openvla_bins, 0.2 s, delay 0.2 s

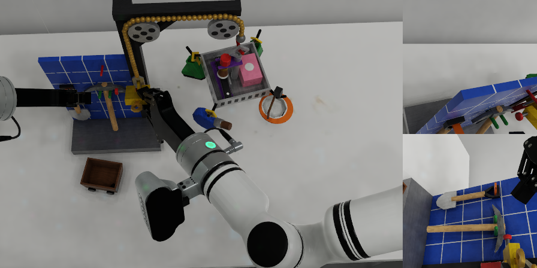R -86 -56 703, -53 -57 63, -2 -73 -68, 12. L -177 -54 682, 54 -6 84, 84 6 -54, 0. Camera 794, 0 -40 -92

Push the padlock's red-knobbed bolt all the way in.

128 128 128 128 128 128 0 135 127 139 128 128 128 0
